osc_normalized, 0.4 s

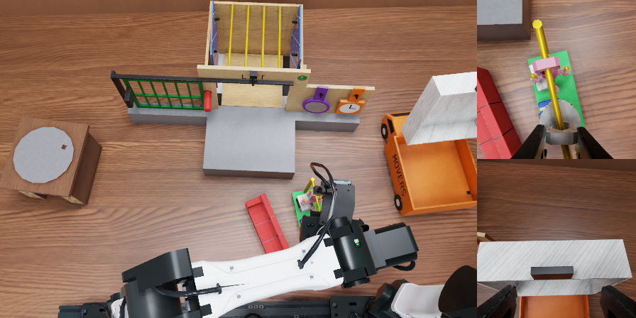R 338 -395 340, 65 3 -76, 8 -100 2, 59. L 172 -129 131, 50 -3 -86, -9 -100 -1, 18. Camera 32 31 893, 33 0 -94, -2 -100 0

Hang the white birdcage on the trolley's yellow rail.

[0.000, 0.000, 0.000, 0.000, 0.000, 0.000, -0.29, -0.004, 0.001, 0.002, -0.003, 0.002, -0.001, 0.73]
